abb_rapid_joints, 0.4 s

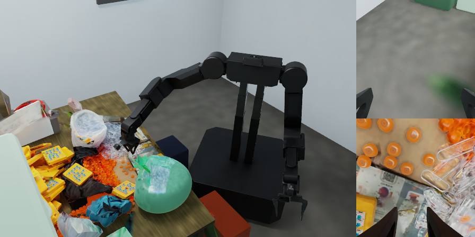R joints -5 59 13 -69 -64 -9 74, 425 -583 73, 0 -1 -100, -37 -93 1, 33. L joints 6 -10 0 85 1 -1 -35, 609 279 78, 83 9 -55, 1 -99 -15, 99. Torso joints 200. Base. Camera 1624 100 1222, -78 -26 -56, -32 95 0
T_ROB_R: MoveAbsJ [-5.4,58.6,12.8,-68.8,-64.3,-9.4,73.7], vmax, fine, tool0;
T_ROB_R: g_MoveTo 32.6;
T_ROB_L: MoveAbsJ [6.1,-9.7,-0.1,85.2,0.9,-0.5,-35.0], vmax, fine, tool0;
T_ROB_L: g_MoveTo 99.4;
Set_torso [200.0];
Set_base [0.0,0.0,0.0];

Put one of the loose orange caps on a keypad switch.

T_ROB_R: MoveAbsJ [-18.3,53.3,19.1,-59.7,-62.5,-18.2,75.1], vmax, fine, tool0;
T_ROB_R: g_MoveTo 32.8;
Set_base [-0.2,0.2,0.0];
